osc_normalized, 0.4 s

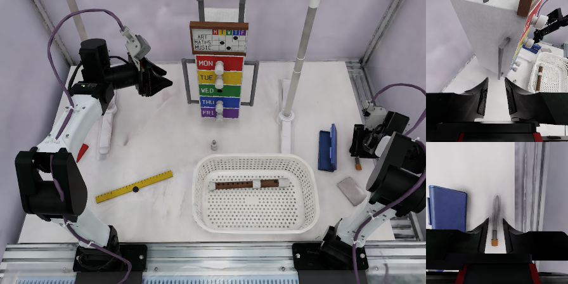R 341 -464 18, 64 -5 -77, -7 -100 1, 33. L 433 145 282, 46 -87 -20, -89 -47 0, 38. Camera -175 0 944, 51 2 -86, 0 -100 -2

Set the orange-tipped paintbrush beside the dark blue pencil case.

[-0.005, -0.001, 0.001, -0.001, -0.002, 0.000, 1.00, 0.000, 0.000, 0.000, 0.000, 0.000, 0.000, 0.15]
